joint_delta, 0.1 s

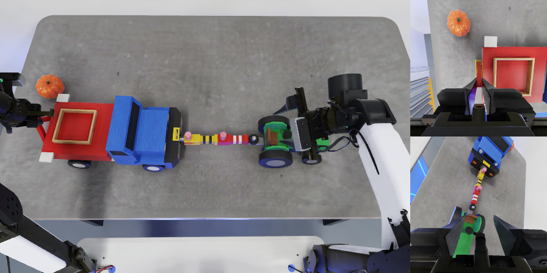R joints 2 82 73 -58 -33 -102, 319 -200 190, 28 55 -79, 87 20 45, 64. L joints 23 103 93 -66 8 24, 364 431 144, 23 -4 -97, -4 -100 3, 10. Camera 9 -5 835, 41 -1 -91, -1 -100 1

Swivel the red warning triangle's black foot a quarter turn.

R480544548430580553501 L503498499505487514490
